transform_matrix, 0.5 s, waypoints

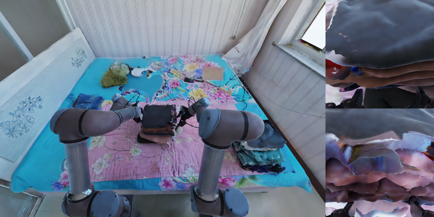R 592 -85 79, 6 61 -79, 100 -9 0, 88. L 636 193 73, -5 -61 -79, -100 8 0, 88. Camera -113 25 985, 69 0 -72, -2 -100 -2
right matrix: 0.072 0.996 0.055 0.592 0.787 -0.091 0.610 -0.085 0.613 -0.001 -0.790 0.079; gripper: 0.088
left matrix: -0.060 -0.997 -0.050 0.636 -0.788 0.078 -0.611 0.193 0.613 0.002 -0.790 0.073; gripper: 0.088

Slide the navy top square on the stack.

right matrix: 0.296 0.927 0.228 0.519 0.730 -0.374 0.572 -0.079 0.616 -0.003 -0.788 0.082
left matrix: -0.290 -0.930 -0.228 0.643 -0.730 0.368 -0.576 0.170 0.619 0.000 -0.785 0.075
